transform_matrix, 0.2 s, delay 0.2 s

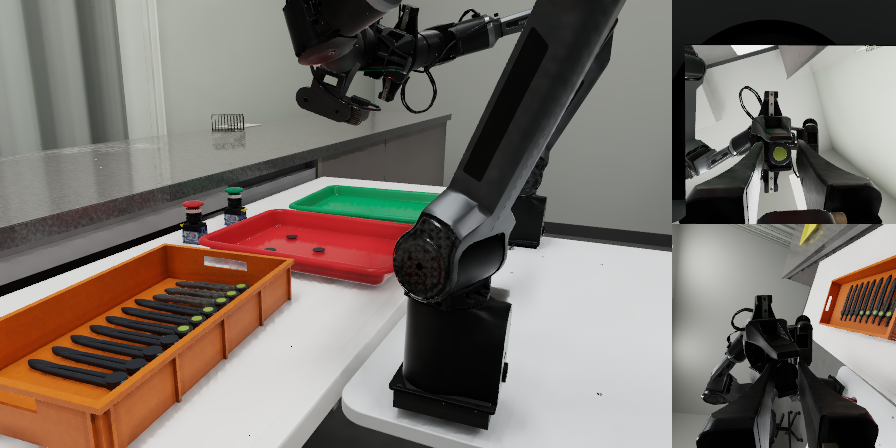R 187 -18 317, 15 98 -12, 30 -17 -94, 20. L 187 4 315, 9 -98 -17, 95 3 30, 31. Camera -89 745 293, 39 -88 -27, -91 -41 0
right matrix: 0.940 0.305 0.153 0.187 -0.106 -0.166 0.980 -0.018 0.324 -0.938 -0.124 0.317; gripper: 0.020
left matrix: 0.291 0.953 0.086 0.187 0.187 0.031 -0.982 0.004 -0.938 0.302 -0.169 0.315; gripper: 0.031

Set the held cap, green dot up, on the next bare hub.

right matrix: 0.940 0.305 0.155 0.188 -0.108 -0.167 0.980 -0.018 0.324 -0.938 -0.124 0.317; gripper: 0.014
left matrix: 0.290 0.953 0.088 0.187 0.189 0.034 -0.981 0.004 -0.938 0.301 -0.170 0.315; gripper: 0.015
